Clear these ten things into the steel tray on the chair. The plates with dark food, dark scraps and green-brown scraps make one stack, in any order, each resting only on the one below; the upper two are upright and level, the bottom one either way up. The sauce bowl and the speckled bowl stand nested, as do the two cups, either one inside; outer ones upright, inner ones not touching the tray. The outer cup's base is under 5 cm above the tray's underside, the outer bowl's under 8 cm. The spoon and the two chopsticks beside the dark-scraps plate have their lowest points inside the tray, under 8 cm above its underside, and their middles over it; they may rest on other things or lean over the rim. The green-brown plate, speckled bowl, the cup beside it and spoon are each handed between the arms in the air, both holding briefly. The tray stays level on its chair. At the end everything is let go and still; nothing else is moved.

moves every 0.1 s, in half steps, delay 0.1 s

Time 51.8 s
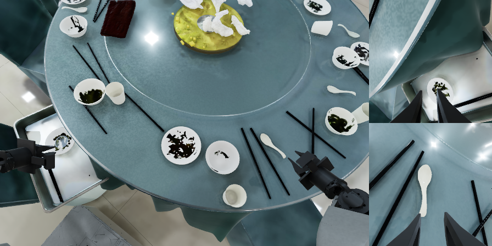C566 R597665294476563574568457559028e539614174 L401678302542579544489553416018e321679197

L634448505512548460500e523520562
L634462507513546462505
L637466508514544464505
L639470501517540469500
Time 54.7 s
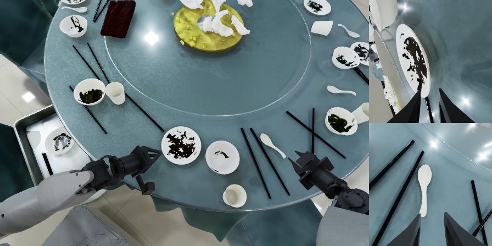C566 R597665294476563574568457559029e539614174 L489677298568559543446580475022e357685235

L532510519
L523508516
L513504508500500500477e507498517
L505500504500500500478e499498513
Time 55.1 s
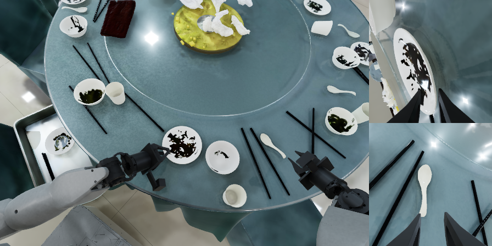C566 R597665294476563574568457559029e539614174 L494679300568560542446580474009e363685237

L499498506502500499490
L497504502500500500495
L497502502500500500495
L498502504500500500495
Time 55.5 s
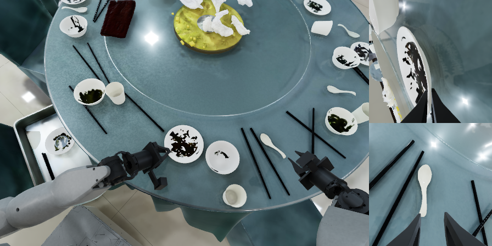C566 R597665294476563574568457559029e539614174 L494678301569559543447581474005e364684238

L498490501
L498478501
L498458501
L501444502
L507430503
L507430503e517492535
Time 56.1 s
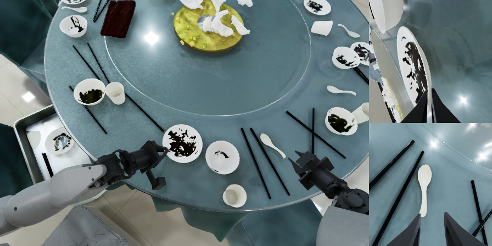C566 R597665294476563574568457559029e539614174 L493672301567561542445579473005e365684240

L507454500e510494529
L505474504
L501492504
hold
